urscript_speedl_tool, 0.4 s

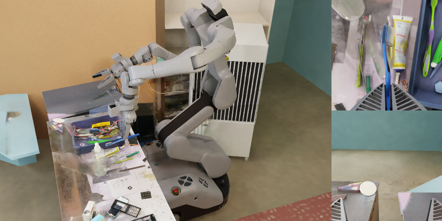R -412 1074 1876, -86 37 -35, -38 -1 93, 119. L -211 1149 1441, -15 99 -4, -47 -3 88, 6. Base. Camera 1254, 0 56 83, 100 0 0

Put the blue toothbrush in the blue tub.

speedl(in_tool([0.000, 0.000, 0.000, 0.00, 0.00, 0.00]), a=5) # right
rq_move(2) # right
speedl(in_tool([0.025, 0.023, -0.078, 0.02, 0.03, 0.09]), a=5) # left
rq_move(255) # left
set_base([0.000, 0.000, 0.000])
